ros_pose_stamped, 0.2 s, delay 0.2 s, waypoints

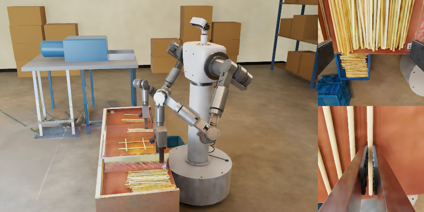R 360 -129 46, 2 12 -99, -32 -94 -12, 4. L 483 478 162, 0 0 -100, -19 -98 0, 94. Camera 953 1733 922, -33 -88 -34, -94 35 0
right_pose: {position: {x: 0.3602, y: -0.1294, z: 0.0464}, orientation: {x: -0.985, y: 0.163, z: 0.001, w: 0.062}}
right_gripper: {position: 0.0044}
left_pose: {position: {x: 0.4831, y: 0.4780, z: 0.1621}, orientation: {x: 0.995, y: -0.096, z: -0.001, w: 0.001}}
left_gripper: {position: 0.0940}

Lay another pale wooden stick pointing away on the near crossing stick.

right_pose: {position: {x: 0.3620, y: -0.1288, z: 0.0695}, orientation: {x: -0.985, y: 0.163, z: 0.002, w: 0.062}}
right_gripper: {position: 0.0000}
left_pose: {position: {x: 0.4832, y: 0.4778, z: 0.1614}, orientation: {x: 0.995, y: -0.098, z: 0.003, w: 0.001}}
left_gripper: {position: 0.0933}
